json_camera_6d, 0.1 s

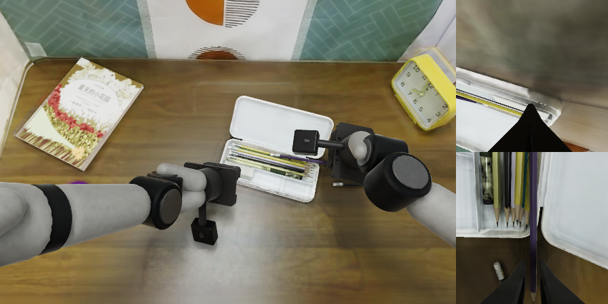R 214 21 679, -9 23 97, 18 -96 24, 13. L -1 49 674, 38 -8 92, -92 -12 37, 0. Camera 664, 3 -40 -92
{"right": {"position": [0.214, 0.021, 0.679], "rotation": [-0.980, -0.191, -0.047, 0.175, -0.955, 0.238], "gripper": 0.013}, "left": {"position": [-0.001, 0.049, 0.674], "rotation": [-0.080, 0.990, 0.118, -0.921, -0.119, 0.371], "gripper": 0.000}}

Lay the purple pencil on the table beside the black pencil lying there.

{"right": {"position": [0.214, 0.023, 0.687], "rotation": [-0.979, -0.198, -0.048, 0.181, -0.954, 0.239], "gripper": 0.014}, "left": {"position": [-0.002, 0.051, 0.676], "rotation": [-0.080, 0.991, 0.109, -0.925, -0.115, 0.363], "gripper": 0.000}}
